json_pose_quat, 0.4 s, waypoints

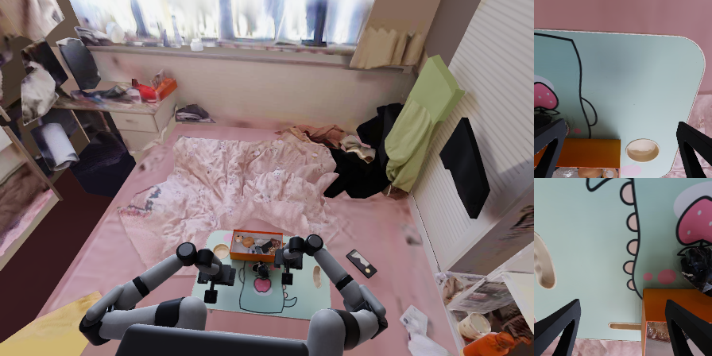R 420 -96 130, 6 -5 -100, 4 100 -5, 67. L 315 177 163, 3 1 -100, 0 100 1, 89. Camera -122 -30 1197, 71 4 -71, 7 -100 2
{"right": {"position": [0.420, -0.096, 0.130], "rotation": [0.032, 0.017, 0.999, -0.027], "gripper": 0.067}, "left": {"position": [0.315, 0.177, 0.163], "rotation": [0.013, -0.001, 1.000, 0.004], "gripper": 0.089}}

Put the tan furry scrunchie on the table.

{"right": {"position": [0.526, -0.016, 0.107], "rotation": [0.076, 0.038, 0.995, -0.044], "gripper": 0.060}, "left": {"position": [0.314, 0.175, 0.163]}}
